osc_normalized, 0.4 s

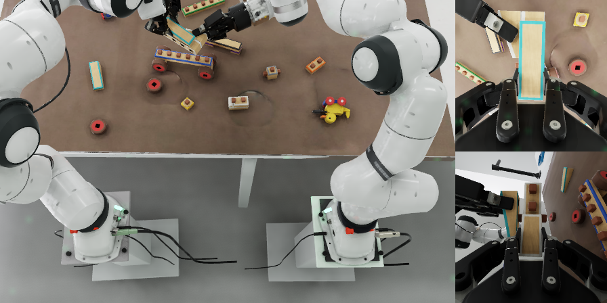R 475 77 189, -39 91 -12, 19 -4 -98, 32. L 472 146 228, 10 -20 -98, -82 54 -19, 32. Camera -275 -21 1153, 36 0 -93, 1 -100 0

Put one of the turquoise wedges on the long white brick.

[0.000, 0.000, 0.000, 0.000, 0.000, 0.000, 1.00, 0.000, -0.002, 0.000, 0.000, 0.000, 0.000, 1.00]
